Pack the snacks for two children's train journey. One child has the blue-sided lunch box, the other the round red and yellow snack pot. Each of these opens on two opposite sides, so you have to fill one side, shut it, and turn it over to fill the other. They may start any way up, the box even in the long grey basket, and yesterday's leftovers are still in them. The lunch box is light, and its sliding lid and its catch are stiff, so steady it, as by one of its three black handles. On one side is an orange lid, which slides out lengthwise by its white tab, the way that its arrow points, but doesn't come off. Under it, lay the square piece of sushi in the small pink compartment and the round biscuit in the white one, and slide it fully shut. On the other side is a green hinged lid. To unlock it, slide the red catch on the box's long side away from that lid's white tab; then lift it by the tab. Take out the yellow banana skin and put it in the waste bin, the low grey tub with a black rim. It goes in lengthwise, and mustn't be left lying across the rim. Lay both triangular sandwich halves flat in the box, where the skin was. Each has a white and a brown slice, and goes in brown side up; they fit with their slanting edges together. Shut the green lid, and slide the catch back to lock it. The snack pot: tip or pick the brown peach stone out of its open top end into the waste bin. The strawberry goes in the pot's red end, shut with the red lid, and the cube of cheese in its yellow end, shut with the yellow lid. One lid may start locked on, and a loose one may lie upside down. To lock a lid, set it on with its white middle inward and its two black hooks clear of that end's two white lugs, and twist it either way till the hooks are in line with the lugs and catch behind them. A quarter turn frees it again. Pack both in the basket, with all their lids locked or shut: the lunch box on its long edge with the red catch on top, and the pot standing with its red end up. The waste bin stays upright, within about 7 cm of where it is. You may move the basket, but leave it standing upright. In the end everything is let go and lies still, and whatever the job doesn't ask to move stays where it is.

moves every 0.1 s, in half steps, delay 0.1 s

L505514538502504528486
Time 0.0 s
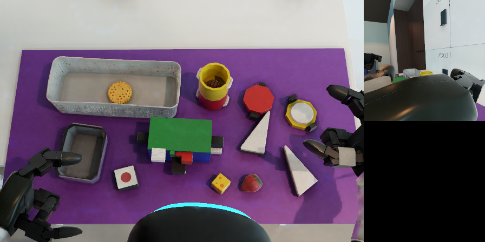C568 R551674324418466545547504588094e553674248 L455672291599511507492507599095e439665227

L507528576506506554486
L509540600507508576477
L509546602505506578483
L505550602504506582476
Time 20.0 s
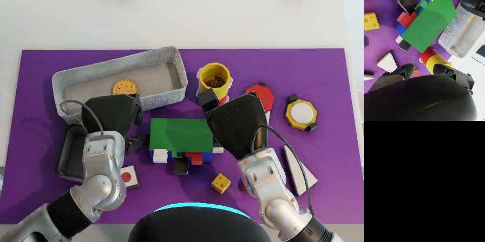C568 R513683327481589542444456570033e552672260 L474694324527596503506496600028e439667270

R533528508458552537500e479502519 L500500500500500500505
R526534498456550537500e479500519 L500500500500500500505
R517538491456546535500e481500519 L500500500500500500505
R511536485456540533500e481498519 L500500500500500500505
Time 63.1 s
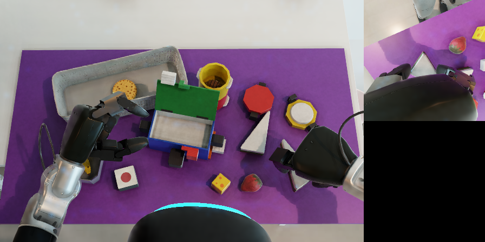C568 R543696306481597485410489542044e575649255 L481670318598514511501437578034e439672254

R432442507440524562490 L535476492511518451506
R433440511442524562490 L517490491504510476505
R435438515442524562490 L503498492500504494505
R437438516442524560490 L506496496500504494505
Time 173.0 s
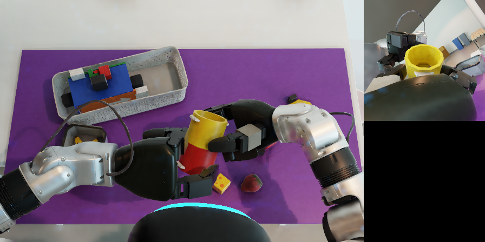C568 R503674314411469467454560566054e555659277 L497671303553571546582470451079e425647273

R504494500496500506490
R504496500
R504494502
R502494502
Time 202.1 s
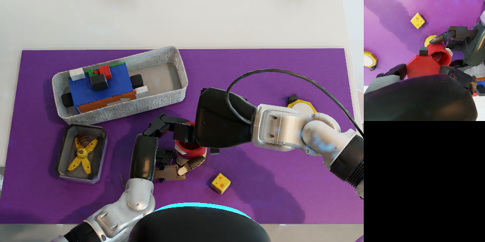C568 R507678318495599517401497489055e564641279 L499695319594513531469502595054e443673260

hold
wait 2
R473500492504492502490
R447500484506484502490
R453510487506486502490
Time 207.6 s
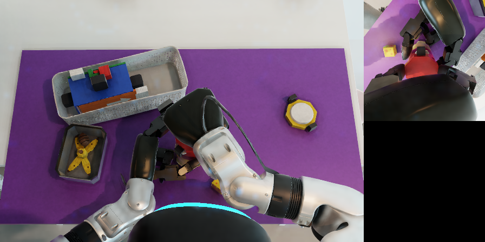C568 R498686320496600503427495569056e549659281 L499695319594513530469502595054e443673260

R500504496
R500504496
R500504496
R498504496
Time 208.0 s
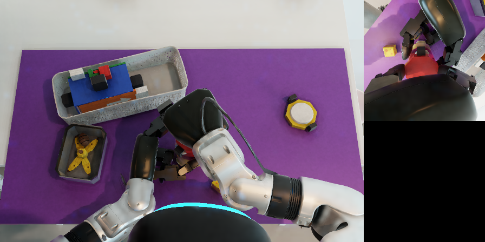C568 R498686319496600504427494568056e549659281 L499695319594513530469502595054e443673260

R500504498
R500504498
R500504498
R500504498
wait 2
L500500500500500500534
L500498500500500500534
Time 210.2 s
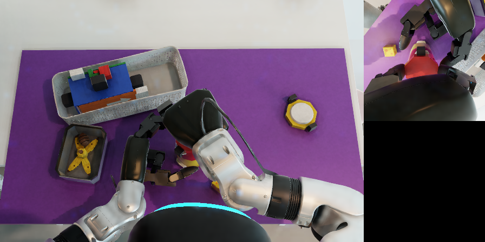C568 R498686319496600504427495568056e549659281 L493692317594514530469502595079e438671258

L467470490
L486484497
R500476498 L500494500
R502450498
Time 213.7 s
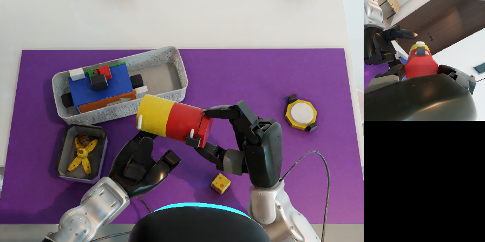C568 R503661313406499534518413546056e551675247 L485666318544422545531561573079e438672250

L513476511e524516500
L504486506
L502494502502502506500
L502494498502502504460
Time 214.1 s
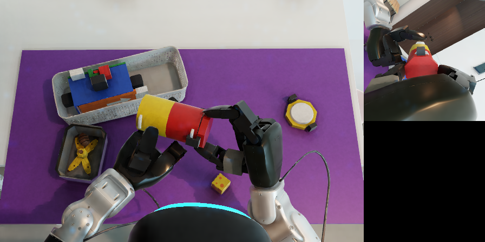C568 R503661313406499534518413546056e551675247 L486663319543422546532561573079e440673251

L502496498502502502460
L502496498502502502460
L502498500502502502460
L502498500502502502460
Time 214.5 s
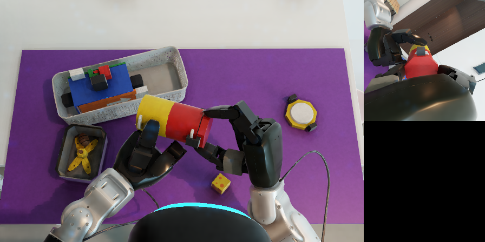C568 R503661313406498534518413546056e551675247 L486663319543422546532561573054e440673251

L502498500502500502460
L502498500500500502460
hold
hold
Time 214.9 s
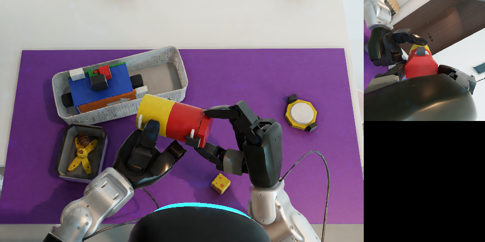C568 R503661313406498534518413546056e551675247 L487662319544422545532560573054e440673251

hold
hold
R500500500500500498526
R500500500500500498526
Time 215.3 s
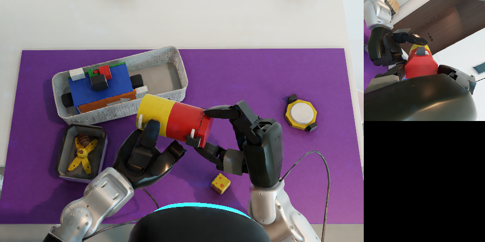C568 R503661313406498535518413546056e551675247 L487662319544423545531561573054e440673251

R500500500500500500522
R500502502500502500513
R500502502498502500509
R500502502498502498507
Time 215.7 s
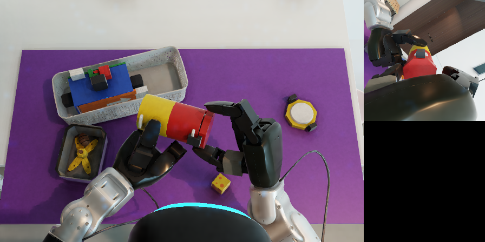C568 R503660313406498534518413546070e551675247 L487663319545423546531561573054e440673251

R500502500500500498506
R500500498500500500505
R500500498500500500505
hold
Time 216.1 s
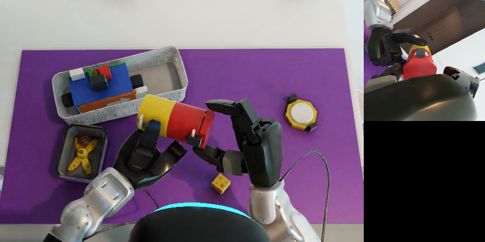C568 R503661313406499535518413546071e551675247 L487662319545423545531561573054e440673251

hold
R516500495
R533500488
R545498483 L474500478515506521490
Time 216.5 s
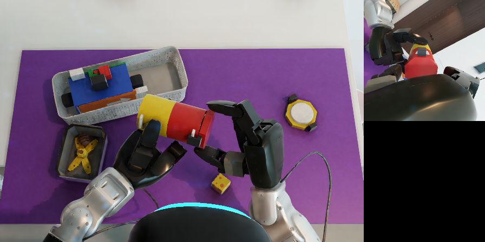C568 R505661312406500535517413546072e552674246 L487662319545423545531561573054e438671250

R549494483 L449500455531514544490
R531492490 L457500455542518561490e442456478
R516494497 L484492469546520561490e464468497
R504494500 L513494485548520561490
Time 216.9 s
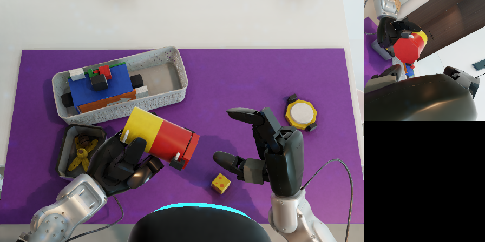C568 R511661310406500535517413546072e556673243 L481662312569432524523552582054e431666249

R504498500 L524502492547518567490
R504498502 L534512500547518565490
R504498500 L538526503545516567490
L537550513543516567490
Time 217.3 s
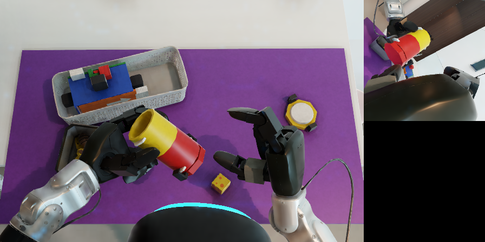C568 R511661310406499535518413546072e556673243 L486662311590456500518536591054e429664254

L535564518543514567490
L532586528543514567490
L532598532543514567490
L532606534545514567490
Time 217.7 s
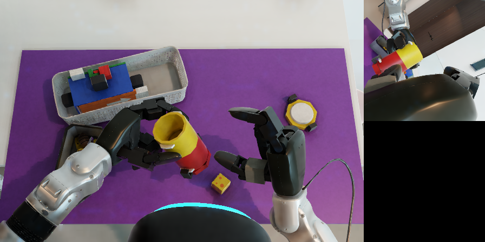C568 R511660310406499535518413546072e556672243 L495674314598501481519515597054e432664264

L532608534547514569490
L518574523531508546490
L503538514516502523490
L493510511504496506490
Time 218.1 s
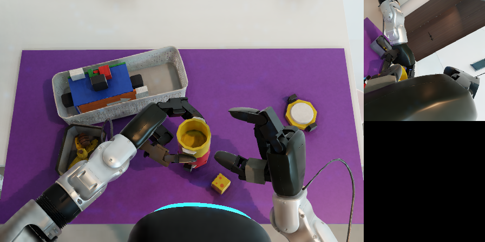C568 R511660310406499535518413546072e556672243 L500687317592531476524503597054e436665270

L495500510504496502490
L495498510
L497498510
L497498510
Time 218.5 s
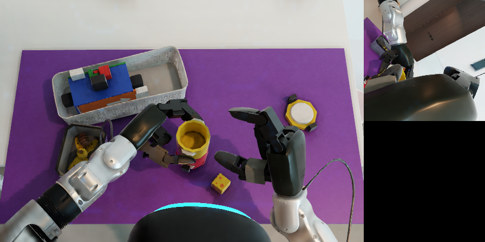C568 R511660310406499535518413546072e556672243 L500688317591533476524503597054e436665270

L497496508
L498496506
L498496504
hold
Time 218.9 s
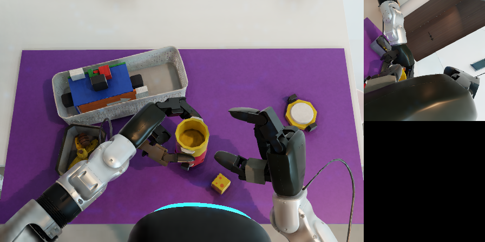C568 R511660310406499535518413546072e556672243 L499688318592533478523502597054e436665270

hold
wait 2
L498512500496498498490
L496526500494494496490
L498528500494496496490
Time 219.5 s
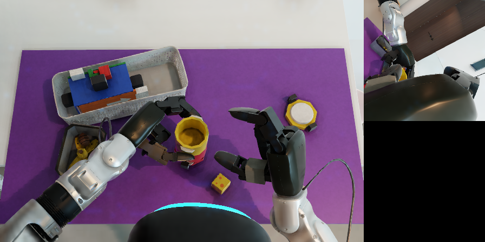C568 R511660310406499535518413546072e556672243 L499688319592533478522502598054e437665270

L498522498
L500514496
L502508494
L503506492498502500525
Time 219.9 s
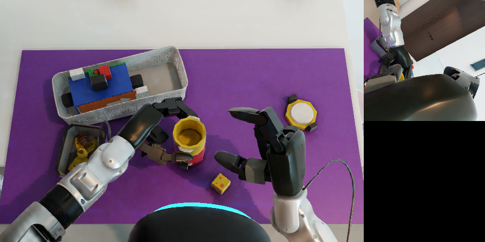C568 R511660310406499535518413546072e556672243 L498691319593531480520503598054e438667270

L504506494496502500525
L503506492496502500521
L503508492496502500514
L502506494498500502510
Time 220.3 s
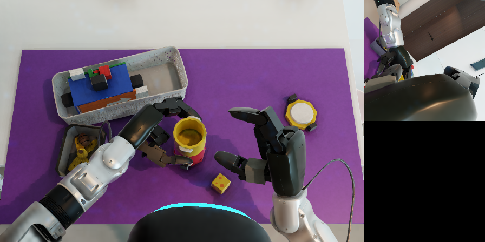C568 R511660310406499535518413546072e556672243 L499691319593531479521503598066e438667270

L502506496498500502508
L500504498498500500506
L500502500500500500506
L500500500500500500505
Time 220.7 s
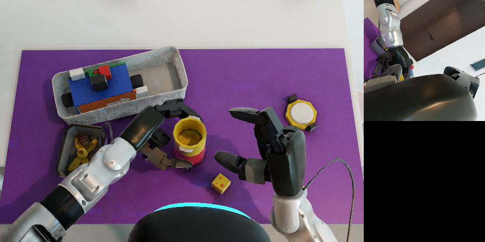C568 R511660310406499535518413546072e556672243 L499692319593531479521504598069e438667270

L500500500500500500505
L500500500500500500505
L500500500500500500505
L500500500500500500505
R502516498513486481500 L476492506500500500505
R502532494527472462500 L453484511500500500505
R503548492537464449496 L437474516
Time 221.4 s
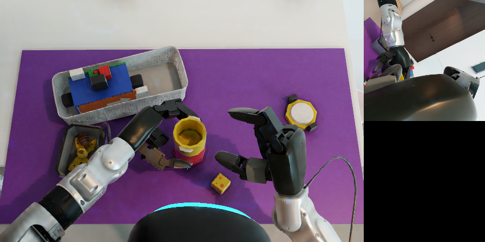C568 R512662310404506528506409540072e558671246 L495692319592533478521505598069e436666269

R503552488536462447500 L435468521
R503554486534460447500 L457478515
R505554486536460445500 L477486512
R505556488534462445494 L492492507
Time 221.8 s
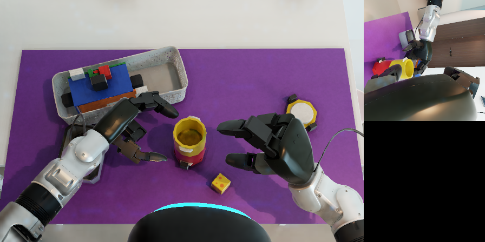C568 R511669308406532510469406513072e562666257 L488689320592532478522505597070e432663269

R505558488534462443494 L494496506
R507556489536464443492 L494496506
R507556491536464443494 L494496506
R507554491538464445493 L496496504
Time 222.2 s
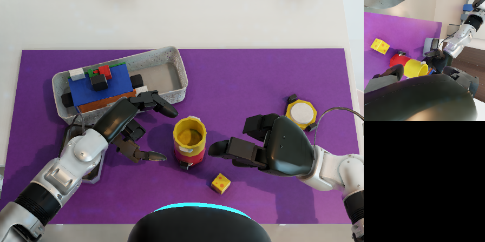C568 R512678306420560500441421482065e563661266 L488688321592532478521505598070e432663269

R507554491538462445495 L496498502
R507552491538462443493
R505550492540462445495
R505548492540462445493
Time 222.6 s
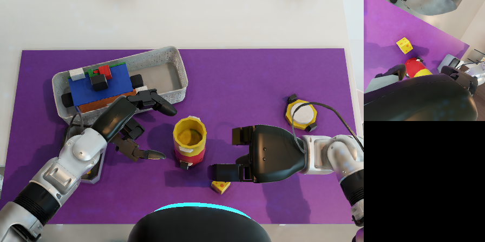C568 R512687304445583500427451451059e563657271 L487688321593531479521504598070e432662269

R506546494540462445495
R506546496540462445493e500468526
R506546496542462445495e498466528
R506532498528476464500
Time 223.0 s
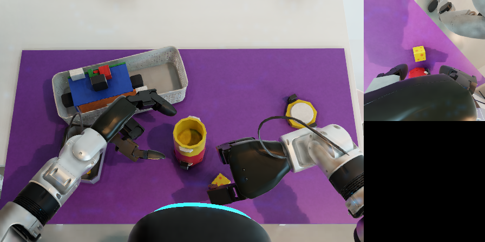C568 R513695302473596512433490427052e563653274 L487688321593532479521504598070e432662269

R502516498513490485500
R502502506
R501496510
R501496510
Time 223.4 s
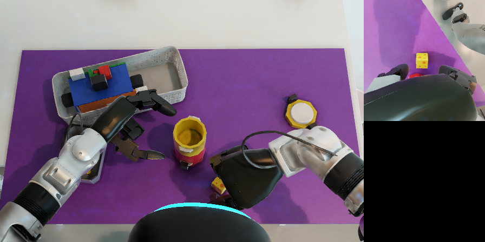C568 R513697300479597515436498423052e563651276 L487688321593532479521504598070e432662269

R501496510
R501498510
R501498508
R500498506
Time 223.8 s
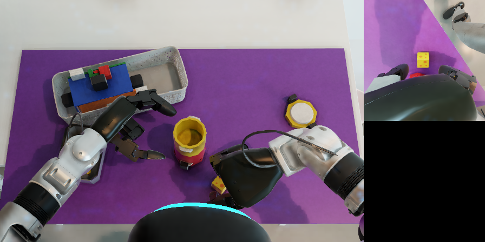C568 R513697301479596516436499423052e563651276 L487688321593532479521504598070e432662269

hold
hold
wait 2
R492526505
R487556509500502500500
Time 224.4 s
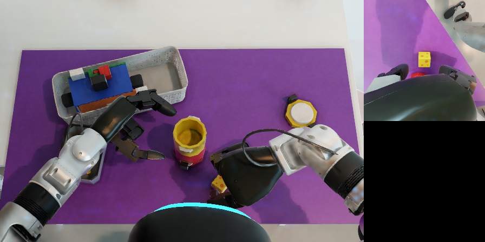C568 R513698302479596517435499424052e562652276 L487688321593532479521504598070e432662269

R490556507
R500540504e487502511
R504520500e497492510
R500510494
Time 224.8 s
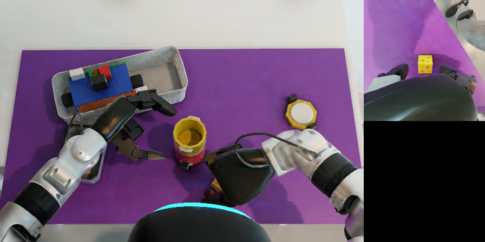C568 R511704304479596518435500424052e559654278 L487688321593532479521504598070e432662269

R502508494496500500460
R502504496498500500460
R502502496498500500460
R500502496498500500476
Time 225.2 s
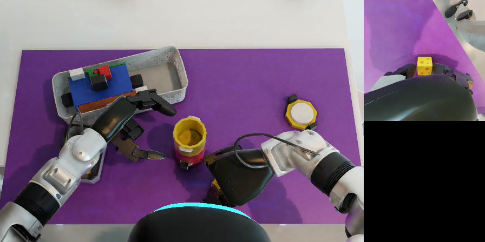C568 R511705304479596517435499424023e559653278 L487688321593532479521504598070e432662269

R500502496498500500482
R502502498498500500482
R502502498500500500482
hold
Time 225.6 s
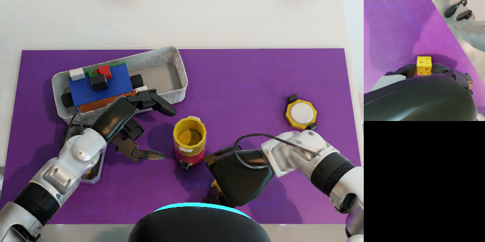C568 R511705303478596517435499424023e559653278 L487688321593532479521504598070e432662269

hold
R500476498
R500450498
R496402502500506500490
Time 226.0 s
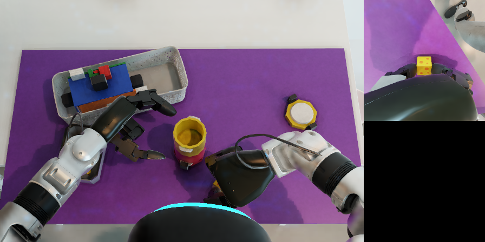C568 R512703303480597516435499424023e561650278 L487688321593532479521504598070e432662269

R490370505500512502490e534432502
R482358507498516504490e526430504
R474364506496518506490
R454398529496524506490
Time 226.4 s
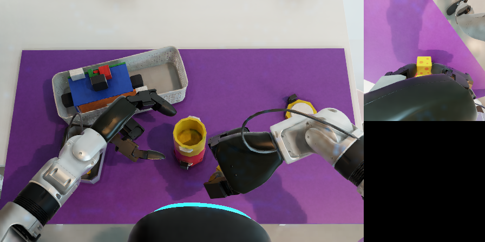C568 R511681305482597519428501430023e564641280 L487688321593532479521504598070e432662269

R440424554498530506490
R431478573498534504490
R435518581500538504490
R462526559500528502490
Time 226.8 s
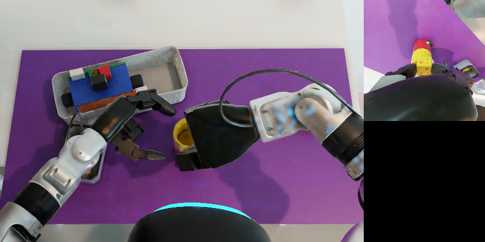C568 R501674313484597520419499441023e559639284 L487688321593532479521504598070e432662269

R488510535502516500490
R503500516504506500490
R499494508
R496494506
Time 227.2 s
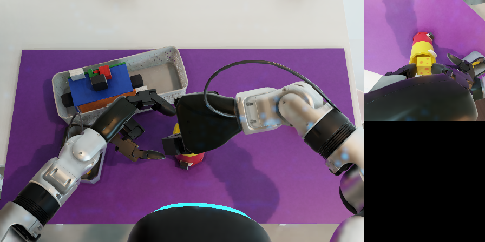C568 R498678318486597521414498449023e555641287 L487688321593532479521504598070e432662269

R496492504
R496492504
R496494504
R498496502
hold
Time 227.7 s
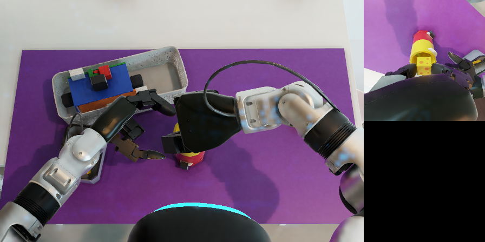C568 R498677318485596522414498449023e555641287 L487688321593532479521504598070e432662269

hold
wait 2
R500514502
R498530504
R500532504
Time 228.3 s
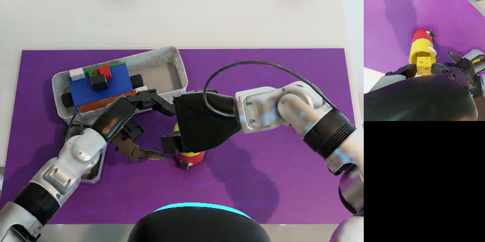C568 R497678319484596523414498448023e555642287 L487688321593532479521504598070e432662269

R502530502
R502516500
R500512498
R502508498498502498517
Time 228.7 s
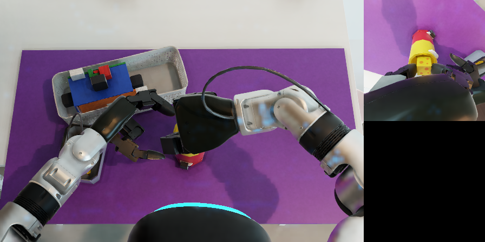C568 R497681319484596523414498449023e554643287 L487688321593532479521504598070e432662269

R502508498498500498517
R502506498498500498514
R502506496498500498509
R500504496498500498507
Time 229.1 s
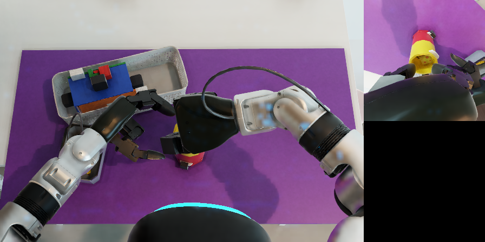C568 R497681319485596523414498449028e554643287 L487688321593532479521504598070e432662269

R500504498498500498506
R500502498498500500505
R500500498498500500505
R500498500500500500505
